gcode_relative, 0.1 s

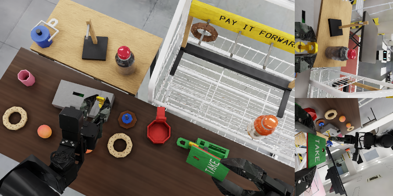R 306 -31 241, 11 99 -13, 41 7 91, 72. L 382 318 97, 86 12 -50, 14 -99 0, 25. Camera 190 89 985, 27 12 -96, 40 -92 0

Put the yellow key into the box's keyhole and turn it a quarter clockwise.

T1 G91 G1 X0.0 Y0.0 Z0.0 A0.0 B0.0 C0.0 S58.3
T2 G91 G1 X0.9 Y0.5 Z-2.4 A0.1 B-0.4 C-0.4 S12.2
